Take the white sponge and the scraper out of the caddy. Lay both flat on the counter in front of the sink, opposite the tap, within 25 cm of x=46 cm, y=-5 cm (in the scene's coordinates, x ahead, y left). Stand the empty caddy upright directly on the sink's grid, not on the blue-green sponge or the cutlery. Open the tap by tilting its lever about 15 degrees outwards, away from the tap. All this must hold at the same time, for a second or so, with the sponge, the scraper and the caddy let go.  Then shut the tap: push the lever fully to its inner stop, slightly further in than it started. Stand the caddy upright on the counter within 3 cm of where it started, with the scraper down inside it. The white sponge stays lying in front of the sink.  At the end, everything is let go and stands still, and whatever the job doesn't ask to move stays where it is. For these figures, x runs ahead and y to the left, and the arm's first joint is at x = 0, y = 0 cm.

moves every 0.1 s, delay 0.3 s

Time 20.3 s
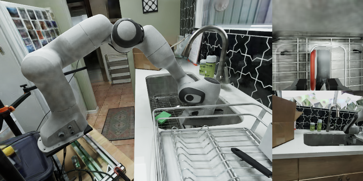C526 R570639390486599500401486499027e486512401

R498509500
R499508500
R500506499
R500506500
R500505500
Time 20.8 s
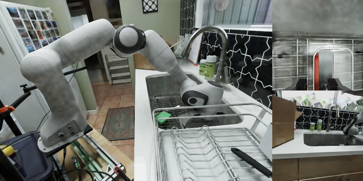C526 R570642389485599500401485499027e486516400

hold
hold
hold
hold
hold
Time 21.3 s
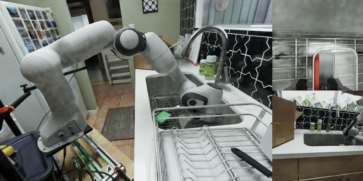C526 R570644389485599500401485499027e487517400

R500499499499500501495
R500499499500500500495
R500500500500500500491
R500500500500500500492
R500500500500500500495
R500500500500500500495
R500500500500500500495
R500500500500500500495
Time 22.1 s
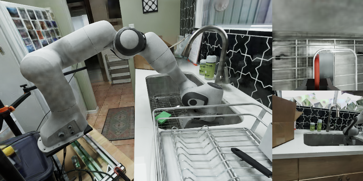C526 R570644389484599500401484499009e487517400

R499501500500500500495
R499501500500500500495
R499500500500500500506
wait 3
R500489500
R501477500
R503460500
R502452500
R499450501500500502500
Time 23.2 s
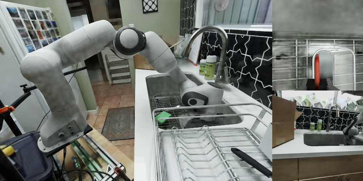C526 R570640389485599500401485499005e486513400

R495451502500500503500
R481456507499500509500
R467460511499500515500
R459467514499500519500
R460469513499500519500
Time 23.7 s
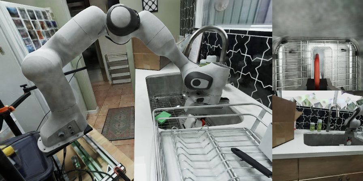C526 R568615390479598501402479499005e482497401

R463476510499500518500
R468481509500500516500
R477487507500500512500
R476489507500500514500
R471488509499500517500
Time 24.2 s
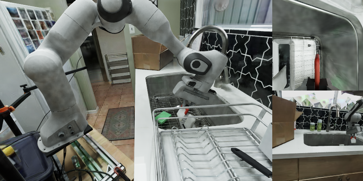C526 R548601397448585500415448499005e477487403

R480491507499500512500
R483496505500499511500
R475496505500500516500
R469497507500500521500
R473499507500500519500
